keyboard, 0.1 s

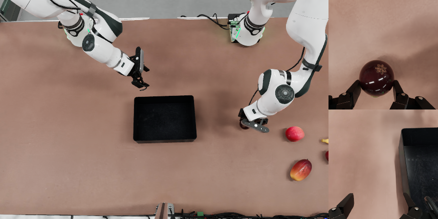R -101 898 484, 57 82 0, 2 -1 -100, 85. L 420 1015 286, -1 100 -1, -91 0 42, 58. Camera 1064, -2 94 33, 100 2 0

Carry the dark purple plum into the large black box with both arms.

L> r17 x40
